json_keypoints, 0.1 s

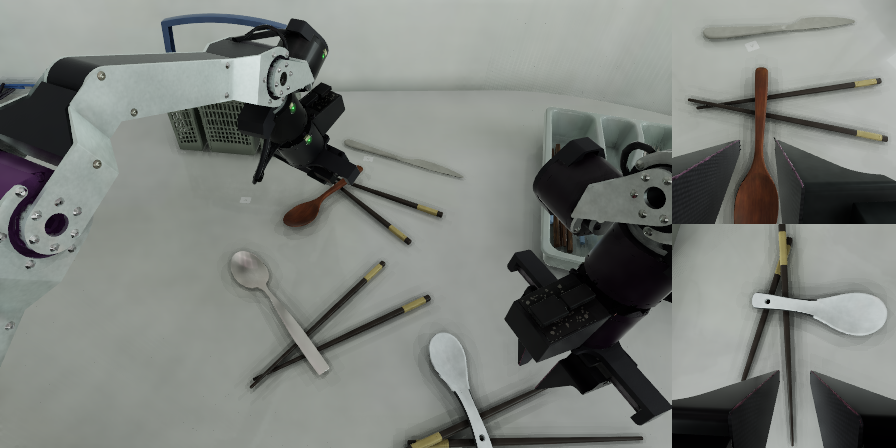R 221 -201 57, -4 14 -99, 94 35 1, 26. L 529 21 59, 37 -31 -88, -64 -77 0, 25. Camera 28 -1 467, 70 0 -72, 0 -100 0
{"right": {"points": [226.3, -217.1, 175.5, 199.7, -208.8, 56.5, 242.8, -192.6, 56.9]}, "left": {"points": [485.3, 58.1, 164.7, 514.5, 3.8, 59.3, 543.7, 38.5, 59.3]}}

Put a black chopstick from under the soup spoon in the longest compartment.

{"right": {"points": [225.0, -216.7, 174.6, 198.4, -208.4, 55.6, 241.7, -191.8, 56.1]}, "left": {"points": [485.3, 58.0, 164.6, 514.3, 3.6, 59.1, 543.8, 38.7, 59.1]}}
